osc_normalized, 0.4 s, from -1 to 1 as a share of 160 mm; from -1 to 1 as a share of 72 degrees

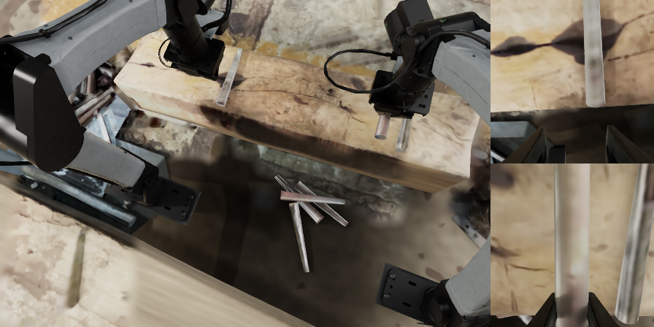R 327 -108 213, 2 0 -100, 7 -100 0, 20. L 269 270 253, 5 -1 -100, 1 -100 1, 41. Camera -10 5 862, 20 18 -96, 36 -93 -10

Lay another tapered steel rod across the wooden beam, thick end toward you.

[-0.006, -0.001, -0.197, 0.000, 0.000, 0.000, 1.00, -0.004, 0.001, 0.004, 0.000, 0.000, 0.000, 0.15]
